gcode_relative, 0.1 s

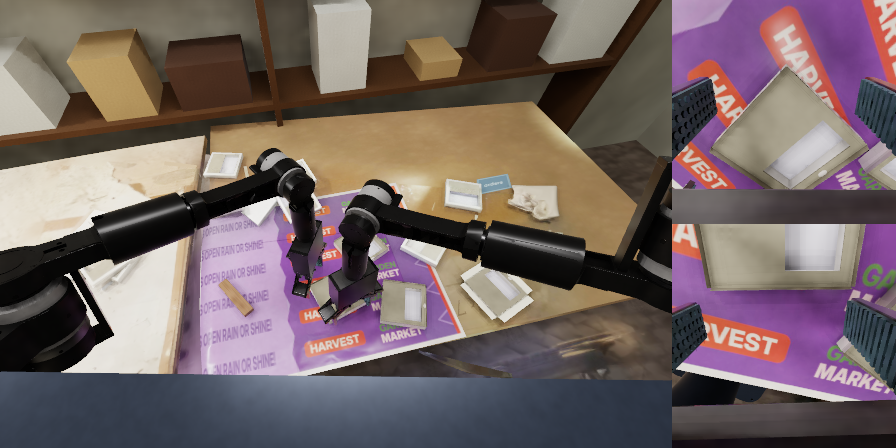R 404 -30 56, 0 0 -100, 52 -86 1, 84. L 485 68 60, -1 0 -100, 96 -28 -1, 84. Base. Camera 113 -1 817, 59 1 -81, 1 -100 0

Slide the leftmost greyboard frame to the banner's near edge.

T1 G91 G1 X0.5 Y-0.9 Z-2.6 A0.0 B0.0 C0.0 S81.8
T2 G91 G1 X-0.1 Y-0.3 Z-2.7 A0.0 B0.0 C0.3 S81.9
